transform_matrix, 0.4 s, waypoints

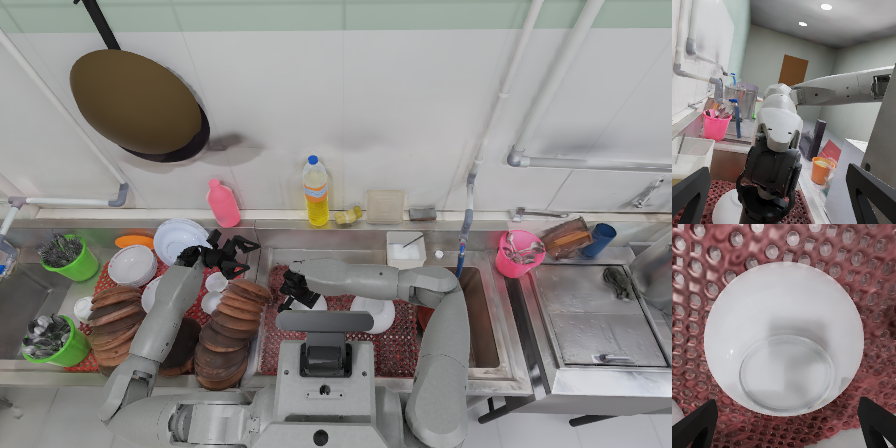R 450 123 384, 2 2 -100, 49 87 2, 88. L 471 254 654, -9 -96 25, -97 15 21, 88. Camera -94 -37 1651, 57 3 -82, 2 -100 -2
right matrix: -0.871 0.491 0.015 0.450 0.491 0.871 0.019 0.123 -0.004 0.024 -1.000 0.384; gripper: 0.088
left matrix: 0.241 -0.966 -0.095 0.471 0.220 0.149 -0.964 0.254 0.945 0.212 0.248 0.654; gripper: 0.088

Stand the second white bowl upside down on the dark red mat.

right matrix: -0.870 0.493 0.006 0.449 0.493 0.870 0.008 0.119 -0.002 0.010 -1.000 0.404; gripper: 0.090
left matrix: 0.241 -0.966 -0.094 0.471 0.217 0.148 -0.965 0.255 0.946 0.212 0.246 0.654; gripper: 0.090
